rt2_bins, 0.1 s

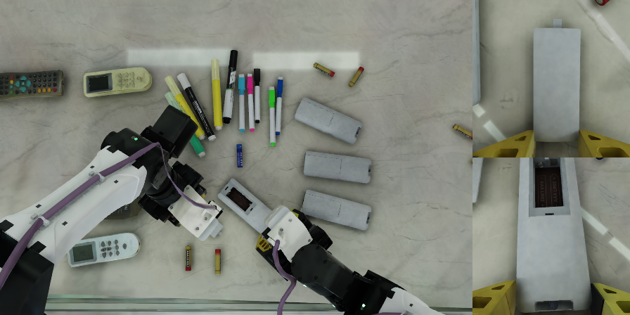R 186 -59 14, 53 53 -66, 71 -70 1, 45. L 226 93 16, -24 -29 -93, -77 63 1, 25. Camera 151 -1 847, 20 1 -98, 0 -100 -1

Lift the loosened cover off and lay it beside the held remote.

0 128 128 128 128 128 128 159 128 129 128 128 128 128 195
